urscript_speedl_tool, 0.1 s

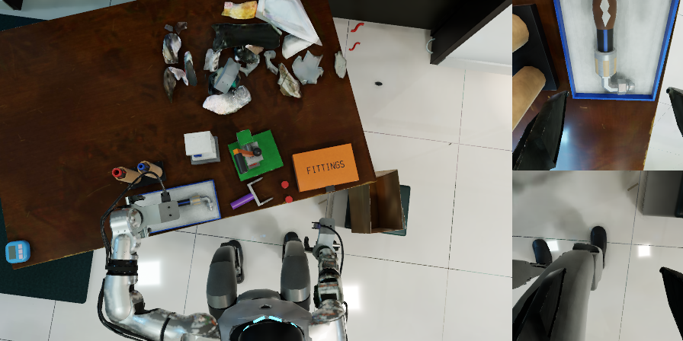R 216 1392 -96, -2 94 34, 99 5 -9, 77. L -303 1097 -8, 0 100 9, 20 9 -98, 77. Camera 1189, 0 99 10, 100 0 0

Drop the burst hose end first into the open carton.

speedl(in_tool([0.000, 0.000, 0.000, 0.00, 0.00, 0.00]), a=5) # right
rq_move(0) # right
speedl(in_tool([0.000, -0.002, 0.004, 0.03, 0.02, 0.00]), a=5) # left
rq_move(0) # left
